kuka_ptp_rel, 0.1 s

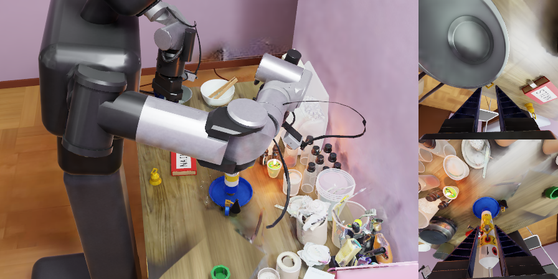R joints -82 -35 67 -80 -91 87 1, 349 -41 164, -15 6 -99, -49 -87 2, 37. L joints -9 86 -44 -124 72 60 14, 141 320 50, -15 -10 -98, 57 -82 0, 33. Camera 104 -983 1110, 11 73 -67, 99 -14 0

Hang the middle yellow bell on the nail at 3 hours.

R: GRIP(37.5)
L: PTP_REL {A1 -0.04, A2 -0.58, A3 -0.24, A4 0.41, A5 -0.39, A6 0.05, A7 0.03}
L: GRIP(33.8)
